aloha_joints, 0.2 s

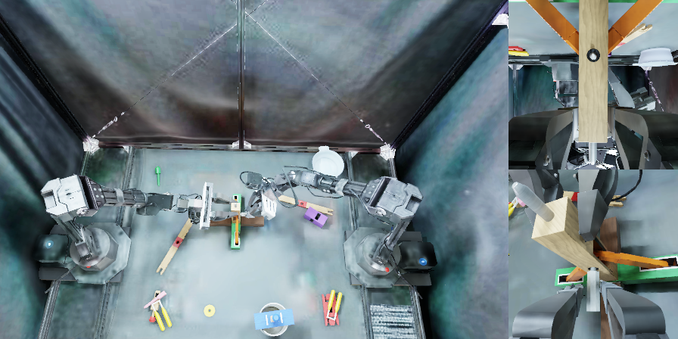R joints -33 10 27 63 42 -69, 127 -32 104, -29 67 -68, 92 1 -38, 12. L joints 27 8 46 -140 43 -23, 123 12 149, 0 -96 -29, 100 0 -1, 25. Camera -253 -18 1228, 43 -3 -90, 1 -100 3
[0.480, 0.145, 0.803, -2.446, 0.743, -0.407, 0.41, -0.578, 0.174, 0.473, 1.101, 0.732, -1.211, 0.20]

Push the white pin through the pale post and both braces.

[0.480, 0.145, 0.803, -2.446, 0.743, -0.407, 0.00, -0.569, 0.184, 0.457, 1.097, 0.728, -1.194, 0.00]
